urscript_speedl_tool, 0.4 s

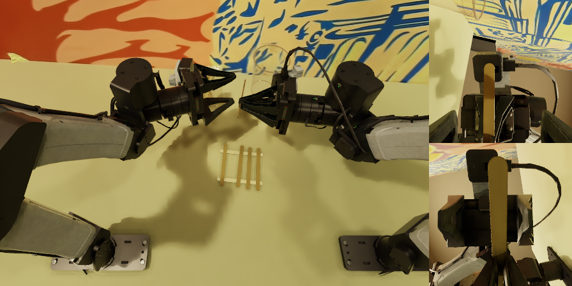R 66 411 286, -98 9 18, 5 98 -20, 8. L 30 409 316, 95 6 31, -1 -98 20, 64. Camera 587, 0 90 43, 100 -1 0

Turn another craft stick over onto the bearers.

speedl(in_tool([-0.007, 0.024, 0.011, 0.00, -0.03, 0.02]), a=5) # right
rq_move(246) # right
speedl(in_tool([-0.051, -0.009, 0.028, 0.03, -0.15, 0.01]), a=5) # left
rq_move(88) # left
